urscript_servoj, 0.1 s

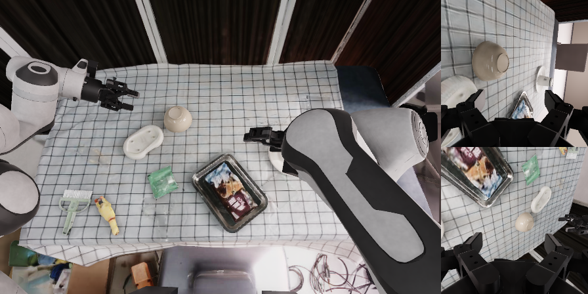R joints 3 -21 5 -147 55 137 111, 472 -106 304, 30 57 -77, 2 80 60, 85. L joints 31 46 -14 -79 -45 99 -11, 681 301 172, 3 -84 -54, 3 -54 84, 80. Camera 214 -24 861, 40 3 -92, 3 -100 -2
servoj([0.0466, -0.3721, 0.0828, -2.5656, 0.9527, 2.3930, 1.9361]) # right
rq_move(1) # right
servoj([0.5398, 0.8061, -0.2421, -1.3807, -0.7777, 1.7217, -0.1858]) # left
rq_move(15) # left

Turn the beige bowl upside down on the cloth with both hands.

halt
